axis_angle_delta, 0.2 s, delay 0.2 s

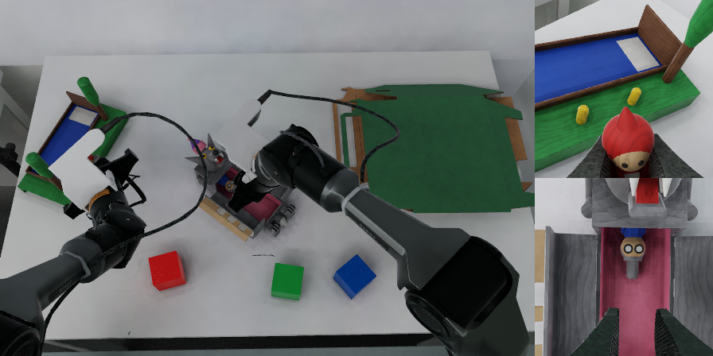R 339 39 100, 23 30 -93, 80 -61 0, 22. L 372 309 104, 74 43 -51, 62 -74 27, 22. Camera 4 -3 850, 42 1 -91, 0 -100 -1

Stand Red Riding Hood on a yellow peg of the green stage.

right position: 0.0 0.0 0.0; rotation: 0.99 -0.01 -0.16 0.1; gripper: 2.2
left position: 1.7 2.8 2.6; rotation: 0.95 -0.04 0.31 12.9; gripper: 0.0
